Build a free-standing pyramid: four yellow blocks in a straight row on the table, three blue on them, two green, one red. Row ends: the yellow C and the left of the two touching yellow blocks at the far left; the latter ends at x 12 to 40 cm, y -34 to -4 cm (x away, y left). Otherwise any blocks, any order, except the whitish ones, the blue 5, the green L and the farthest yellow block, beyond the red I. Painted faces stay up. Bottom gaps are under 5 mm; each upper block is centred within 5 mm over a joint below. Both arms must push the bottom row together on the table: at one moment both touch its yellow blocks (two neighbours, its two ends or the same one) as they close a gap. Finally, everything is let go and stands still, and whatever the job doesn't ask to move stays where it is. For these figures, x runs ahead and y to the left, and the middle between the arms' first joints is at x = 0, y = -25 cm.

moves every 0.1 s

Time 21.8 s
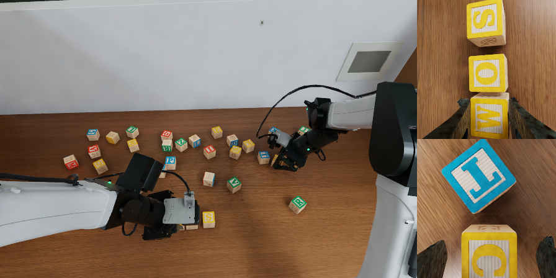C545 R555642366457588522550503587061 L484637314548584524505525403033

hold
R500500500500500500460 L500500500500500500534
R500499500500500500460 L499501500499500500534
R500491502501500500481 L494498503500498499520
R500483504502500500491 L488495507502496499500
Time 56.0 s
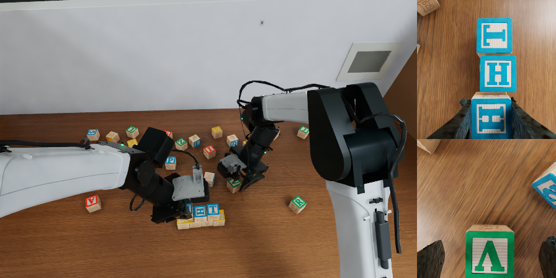C545 R517640341460587470442502582065 L490629317550586507510503401030

R500508497497501499500 L502503497499501501490
R500503499 L501503497499501502490
L500502498
hold
hold
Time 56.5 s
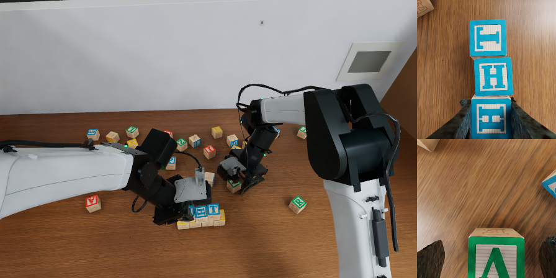C545 R517642340461586468442504582065 L491630316550586506508502400030

hold
hold
hold
hold
hold
hold
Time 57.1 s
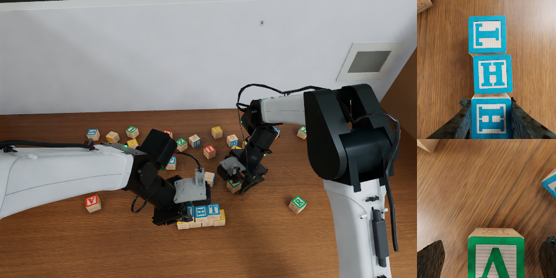C545 R517642340461586468443504582065 L490630316549587506509502400030

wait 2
L502499501
L502499500
L502499500
L502499501
L502499501
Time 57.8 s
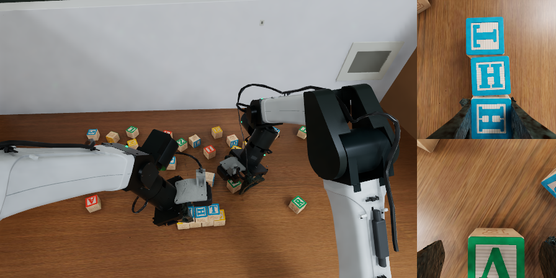C545 R517642340461586468443504582065 L491630315549587506508502400030

L501499502
L501499502
L501499502
L501499502
L501499502
L501499502
